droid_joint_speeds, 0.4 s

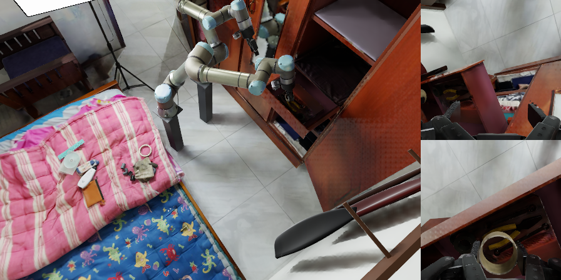R joints 107 -57 42 -92 -82 -28, 698 190 588, 21 22 -95, -73 69 0, 49. L joints 78 -129 114 -110 -86 -66, 366 286 639, 58 -4 -82, -67 55 -50, 88. Camera 976 -817 1888, -30 33 -89, 75 66 -1

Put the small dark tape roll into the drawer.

[0.05, 0.27, -0.14, -0.14, 0.00, 0.01, 0.90, 0.00, 0.00, 0.00, 0.00, 0.00, 0.00, 0.00]
